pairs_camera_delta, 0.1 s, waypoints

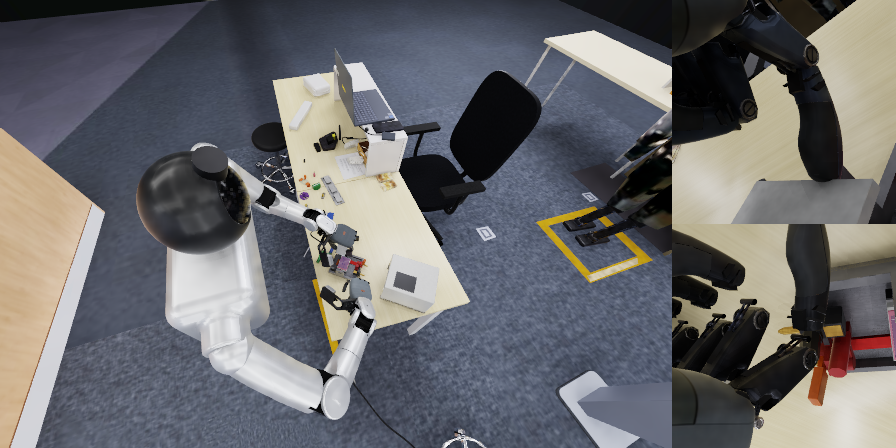R 30 285 1025, -34 51 79, 6 -83 56, 36, tips 22 90 50, 6 150 132, -22 87 78, -43 102 82, -63 120 75. L 25 113 1133, 3 44 90, -96 -23 15, 40, tips 20 -58 59, 15 -142 139, -18 -101 59, -38 -117 63, -56 -130 67. Camera 1081, 0 -56 -83

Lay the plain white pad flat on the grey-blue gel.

R: position x=-1 y=+0 z=+0 rotation rx=+0.3 ry=+0.5 rz=+0.0 grip=+4 thumb thumb_x=+0 thumb_y=+1 thumb_z=-1 index index_x=+0 index_y=-2 index_z=+0 | L: position x=+3 y=+14 z=-11 rotation rx=-0.1 ry=+1.0 rz=+1.4 grip=-40 thumb thumb_x=+0 thumb_y=+0 thumb_z=-1 index index_x=+0 index_y=+0 index_z=+0
